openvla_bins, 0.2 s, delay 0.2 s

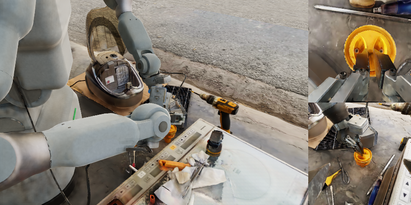R 41 45 894, 18 -1 98, 97 14 -17, 100. L 64 110 1117, 30 92 25, -71 39 -58, 9. Camera 828, 1 -82 -58

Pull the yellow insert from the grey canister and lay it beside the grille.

128 128 128 128 128 128 254 129 129 128 128 128 128 55
